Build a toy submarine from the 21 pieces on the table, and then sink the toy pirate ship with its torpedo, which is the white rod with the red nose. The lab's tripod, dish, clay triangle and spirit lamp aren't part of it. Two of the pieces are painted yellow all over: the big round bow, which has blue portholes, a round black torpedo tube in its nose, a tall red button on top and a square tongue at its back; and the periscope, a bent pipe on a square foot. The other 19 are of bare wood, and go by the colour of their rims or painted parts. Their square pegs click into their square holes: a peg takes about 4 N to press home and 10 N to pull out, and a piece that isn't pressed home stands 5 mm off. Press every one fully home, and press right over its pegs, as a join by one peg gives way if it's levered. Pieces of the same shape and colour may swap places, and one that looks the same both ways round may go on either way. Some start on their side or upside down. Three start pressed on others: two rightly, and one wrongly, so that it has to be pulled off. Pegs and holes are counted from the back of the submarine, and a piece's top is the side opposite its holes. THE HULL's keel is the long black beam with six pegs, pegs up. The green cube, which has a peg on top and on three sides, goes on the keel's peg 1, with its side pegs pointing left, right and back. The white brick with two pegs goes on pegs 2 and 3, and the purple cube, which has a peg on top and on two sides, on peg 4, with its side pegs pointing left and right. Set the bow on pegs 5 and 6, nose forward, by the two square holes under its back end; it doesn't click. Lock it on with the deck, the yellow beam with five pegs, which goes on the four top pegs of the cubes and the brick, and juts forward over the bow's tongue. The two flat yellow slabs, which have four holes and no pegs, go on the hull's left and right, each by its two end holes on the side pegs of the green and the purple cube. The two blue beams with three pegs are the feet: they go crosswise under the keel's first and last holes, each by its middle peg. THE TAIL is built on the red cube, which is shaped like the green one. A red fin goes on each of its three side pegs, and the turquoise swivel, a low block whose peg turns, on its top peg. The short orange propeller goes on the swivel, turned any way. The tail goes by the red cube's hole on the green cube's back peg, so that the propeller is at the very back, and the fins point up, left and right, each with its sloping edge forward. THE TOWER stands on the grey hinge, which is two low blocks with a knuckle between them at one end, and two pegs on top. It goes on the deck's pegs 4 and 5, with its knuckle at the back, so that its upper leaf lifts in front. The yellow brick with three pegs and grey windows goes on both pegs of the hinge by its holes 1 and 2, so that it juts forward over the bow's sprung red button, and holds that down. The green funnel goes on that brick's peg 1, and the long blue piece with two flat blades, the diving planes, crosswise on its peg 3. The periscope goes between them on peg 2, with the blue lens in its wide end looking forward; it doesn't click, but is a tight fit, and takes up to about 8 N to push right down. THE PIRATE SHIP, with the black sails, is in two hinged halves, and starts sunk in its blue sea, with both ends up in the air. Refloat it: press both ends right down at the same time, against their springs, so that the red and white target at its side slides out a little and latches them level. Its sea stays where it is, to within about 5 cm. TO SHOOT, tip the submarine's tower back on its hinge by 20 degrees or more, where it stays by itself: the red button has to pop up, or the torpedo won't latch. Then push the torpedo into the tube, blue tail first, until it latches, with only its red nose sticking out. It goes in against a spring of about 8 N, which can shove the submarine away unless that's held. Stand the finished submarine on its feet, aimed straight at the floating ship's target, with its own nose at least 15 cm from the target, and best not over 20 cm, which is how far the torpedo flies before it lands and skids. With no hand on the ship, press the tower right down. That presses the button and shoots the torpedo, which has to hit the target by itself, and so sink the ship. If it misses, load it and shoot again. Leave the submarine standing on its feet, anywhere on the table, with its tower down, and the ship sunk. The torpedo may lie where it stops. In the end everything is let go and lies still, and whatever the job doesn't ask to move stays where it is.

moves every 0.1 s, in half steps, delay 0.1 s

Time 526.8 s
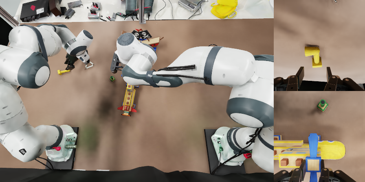C571 R481698340498600500517500598031e579593280 L355720375429567478529500404050e394591305

R506528499
R506528499
R506528499
R506528499
R506528499
R506528499
R506528499
R506528499
R506528499
R506528499
R507534497
R505538496
R505544496
R506548494
R506548494499500494490
R506548494500500493490
R505548496498500492490
R505548496494500491490
R505548496493500493490
R505548496490500496490
R506548494494500498490
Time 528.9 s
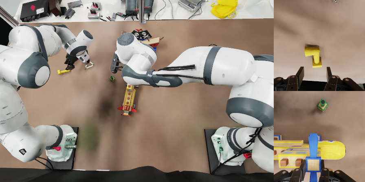C571 R481698340498600500517500598031e579593280 L355720375429567478529500404050e394591305

R506548494497500501490
R506548494
R506548494501500498490
R506548494
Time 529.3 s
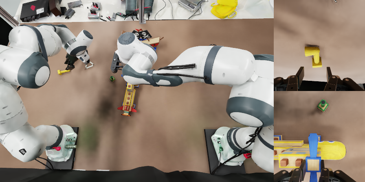C571 R481698340497600499517501598031e579593280 L355720375429567478529500404050e394591305

R506548494499500494490
R506548494499500494490
R506548494500500493490
R506548494500500493490
R506548494500500493490
R506548494500500493490
R506548494500500493490
R506548494500500493490
R506548494500500493490
R506548494500500493490 Le500500500
R506548494500500493490 Le500500500
R506548494500500493490 Le500500500
R506548494500500493490 Le500500500
R506548494500500493490
R506548494500500493490
R506548494500500493490
R506548494500500493490
R506548494500500493490
R506548494500500493490
R506548494500500493490
R506548494500500493490
R506548494500500493490 L490508496500500500490
R506548494500500493490 L480518494501500498490
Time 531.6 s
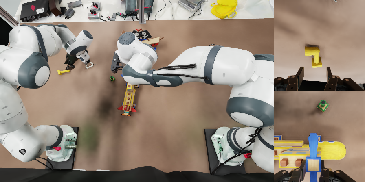C571 R481698340497600499517501598031e579593280 L355720375429567478529500404050e394591305

R506548494500500493490 L472526492501500498491
R506548494500500493490 L466532490
R506548494500500493490 L466536490502502494500
R506548494500500493490 L465536487503502492500
